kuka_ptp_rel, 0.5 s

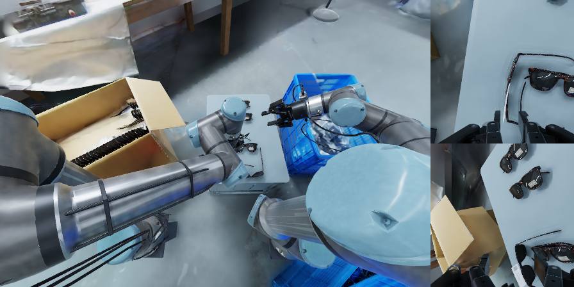R joints 58 -90 117 -94 -44 160, 483 -224 570, 14 75 -64, -30 -59 -75, 63. L joints 31 -82 115 -124 -90 111, 364 -48 479, 0 -1 -100, 18 -98 1, 28. Camera 72 6 1129, 45 1 -89, 1 -100 0

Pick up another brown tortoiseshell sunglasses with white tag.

R: PTP_REL {A1 -3.16, A2 3.94, A3 -6.40, A4 17.32, A5 -3.79, A6 -24.05}
R: GRIP(62.3)
L: PTP_REL {A1 -0.05, A2 0.02, A3 0.08, A4 -0.07, A5 0.02, A6 0.04}
L: GRIP(28.0)
